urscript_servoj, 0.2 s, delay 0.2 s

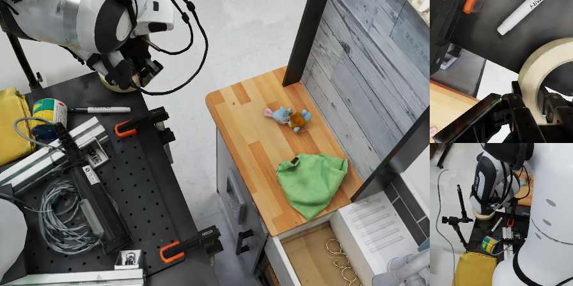R joints 20 20 11 -150 -24 170 25, 335 249 177, 1 1 -100, -49 87 0, 23. Camera 297 -308 923, 16 43 -89, 94 -34 0
servoj([0.3520, 0.3485, 0.1981, -2.6250, -0.4110, 2.9684, 0.4324])
rq_move(190)

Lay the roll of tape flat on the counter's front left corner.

servoj([0.1673, 0.3616, 0.2552, -2.4648, -0.2938, 2.8019, 0.2519])
rq_move(255)
